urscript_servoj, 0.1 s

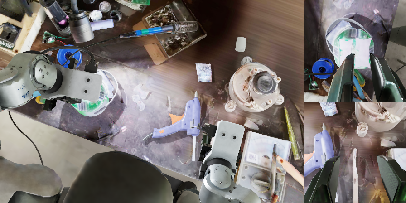R joints -23 -52 43 -38 82 27 -60, 232 -114 89, 66 8 -75, 12 -99 0, 44. L joints -47 103 -48 -35 -45 36 -46, 193 185 140, 6 -34 -94, -98 -20 1, 19. Camera 111 -7 1017, 14 6 -99, 39 -92 0
servoj([-0.4069, -0.9131, 0.7428, -0.6662, 1.4379, 0.4789, -1.0508]) # right
rq_move(118) # right
servoj([-0.8268, 1.7965, -0.8294, -0.6133, -0.7811, 0.6352, -0.7984]) # left
rq_move(197) # left

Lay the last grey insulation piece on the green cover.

rq_move(117) # right
servoj([-0.8261, 1.7867, -0.8337, -0.5976, -0.7572, 0.6377, -0.8107]) # left
rq_move(215) # left
